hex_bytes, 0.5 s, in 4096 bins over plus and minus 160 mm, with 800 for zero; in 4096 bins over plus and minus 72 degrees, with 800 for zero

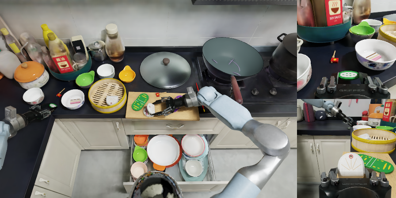R 26 841 527, -93 36 -5, -5 0 100, 66. L -549 858 559, 37 50 78, 90 1 -43, 50. Camera 891, 0 82 58, 100 0 0

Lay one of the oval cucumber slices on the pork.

800800800800800800C3A8A3A0478E784807843ED6
